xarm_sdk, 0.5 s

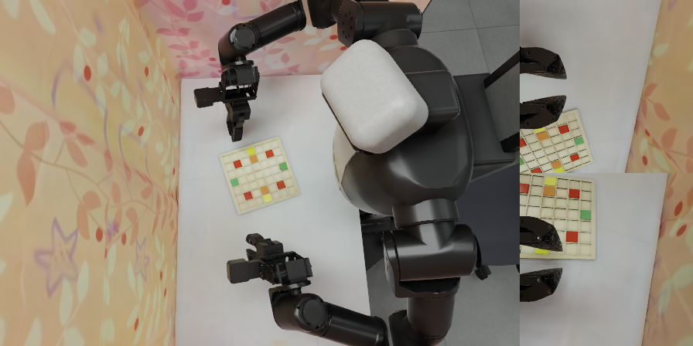R 347 -196 78, 19 30 -93, 24 -94 -26, 25. L 324 161 129, 39 -31 -87, -6 -95 32, 24. Camera 296 221 1175, -2 -25 -97, -100 10 0
right.set_servo_cartesian([347.0, -196.3, 78.1, -164.6, -14.6, 10.2])
right.set_gripper_position(227)
left.set_servo_cartesian([324.2, 161.5, 129.4, 159.9, -22.7, 4.4])
left.set_gripper_position(220)

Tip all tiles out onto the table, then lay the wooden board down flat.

right.set_servo_cartesian([346.3, -190.7, 73.5, -164.4, -11.8, 10.6])
right.set_gripper_position(208)
left.set_servo_cartesian([317.3, 132.6, 115.2, 159.5, -17.8, 6.1])
left.set_gripper_position(210)
